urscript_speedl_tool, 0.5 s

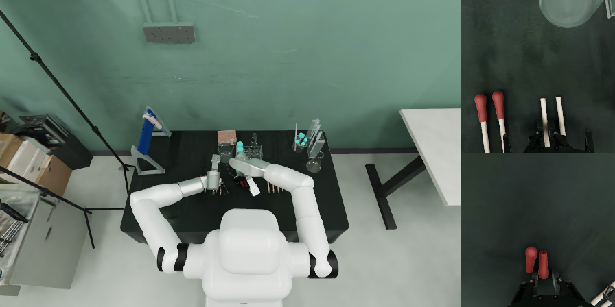R 40 1272 600, -5 100 6, -85 -1 -52, 22. L -94 1273 577, 0 94 34, 100 1 -2, 8. Camera 1283, -1 85 53, 100 1 0

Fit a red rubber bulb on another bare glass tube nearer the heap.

speedl(in_tool([0.018, -0.001, 0.001, 0.00, 0.01, 0.00]), a=5) # right
rq_move(255) # right
speedl(in_tool([0.002, 0.000, -0.012, -0.01, 0.01, 0.00]), a=5) # left
rq_move(255) # left
